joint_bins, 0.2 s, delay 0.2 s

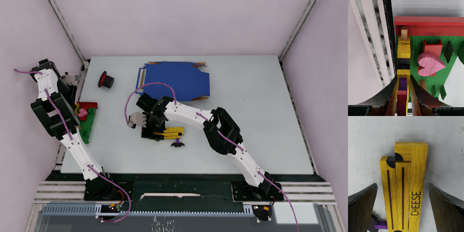R joints 56 135 113 -50 -13 -34, 266 119 24, -2 37 -93, 100 3 0, 72. L joints 29 130 117 -71 4 32, 375 528 77, 11 -1 -99, -4 -100 1, 16. Camera -163 11 941, 49 3 -87, 0 -100 -3

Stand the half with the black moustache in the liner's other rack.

128 128 128 128 128 128 43 128 128 128 128 128 128 0
